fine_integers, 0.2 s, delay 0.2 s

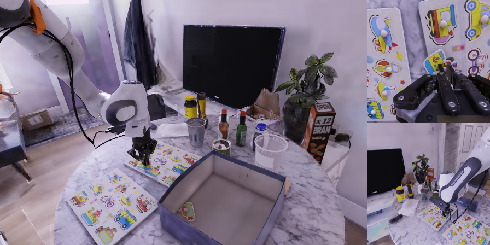R 549 164 48, -2 0 -100, 99 -12 -2, 12. Camera 147 -421 599, 66 58 -48, 64 -77 -6
54908,16444,4821,-23434,-20686,269,1223

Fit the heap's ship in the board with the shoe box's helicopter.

56297,13650,4135,-26217,-17250,10,0
